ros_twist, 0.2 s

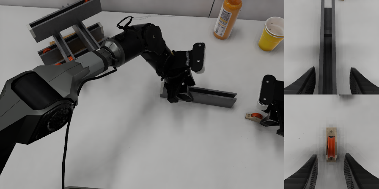R 338 -317 36, 5 24 -97, 97 -24 -1, 31. L 383 -113 57, -8 -58 -81, -100 8 4, 42. Camera 25 -23 687, 47 5 -88, 10 -100 0

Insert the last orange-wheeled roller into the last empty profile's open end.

right_twist: {linear: {x: 0.002, y: -0.002, z: -0.029}, angular: {x: 0.00, y: 0.00, z: 0.00}}
right_gripper: {position: 0.030}
left_twist: {linear: {x: 0.001, y: 0.001, z: -0.028}, angular: {x: -0.01, y: -0.01, z: 0.00}}
left_gripper: {position: 0.042}
